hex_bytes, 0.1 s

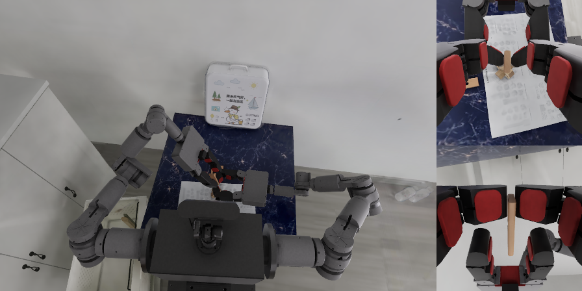R -30 1187 527, -97 15 18, -20 -12 -97, 1. L -7 1121 526, 50 84 -22, -27 -9 -96, 74. Camera 1333, 1 84 54, 100 -1 0

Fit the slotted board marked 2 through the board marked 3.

80B7F27F5800800800FF28077FF7F180080080000F
